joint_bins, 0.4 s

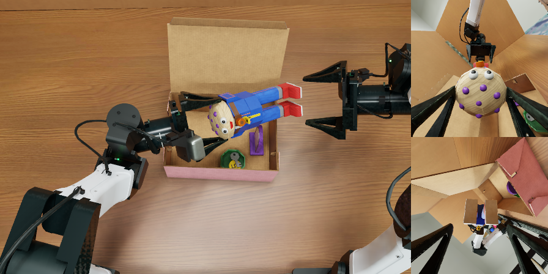R joints -14 105 83 -76 -68 30, 347 -180 223, 19 91 -37, -67 -16 -72, 88. L joints -16 95 35 60 62 44, 311 5 222, 20 -98 0, -70 -15 -69, 77. Camera 23 42 902, 35 -1 -94, -3 -100 0

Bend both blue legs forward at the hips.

139 123 112 167 126 161 255 128 128 128 128 128 128 105
